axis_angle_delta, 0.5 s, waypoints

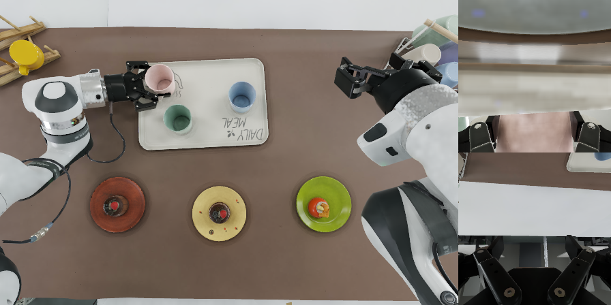R 674 -252 357, 74 8 -67, -9 100 2, 87. L 745 174 45, 22 -93 -30, 97 24 -1, 69. Camera 443 -1 862, 12 -1 -99, 0 -100 1

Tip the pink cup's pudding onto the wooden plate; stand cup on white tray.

right position: 0.0 0.0 0.0; gripper: 8.7
left position: 0.0 0.5 -0.4; rotation: 0.38 -0.06 0.92 1.6; gripper: 8.8
